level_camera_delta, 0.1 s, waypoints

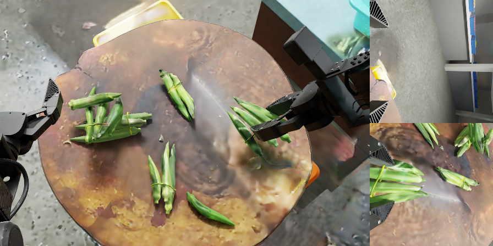R 156 747 332, -52 85 13, 58 24 78, 60. L -291 663 379, -3 29 96, 100 0 3, 108. Camera 957, 0 92 40, 100 0 0

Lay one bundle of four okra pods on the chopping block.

R507528500498498501493
